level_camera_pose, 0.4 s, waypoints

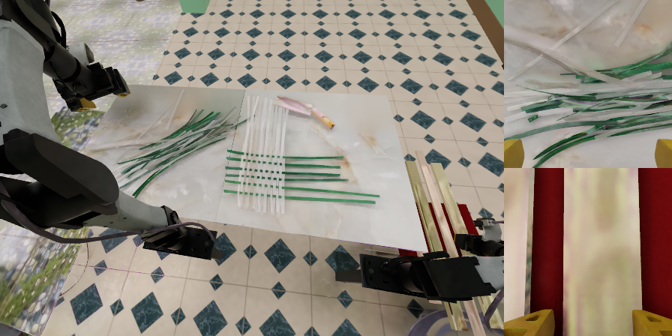R 760 865 135, 2 83 55, 100 2 -7, 41. L -395 334 398, -19 90 40, 90 0 43, 70. Camera 619, -6 88 48, 100 7 0
R690716284502583555600502493041 L401583349481590540590500543070

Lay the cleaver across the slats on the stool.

R694704284506583555600497493039 L401583350481590540590500543070
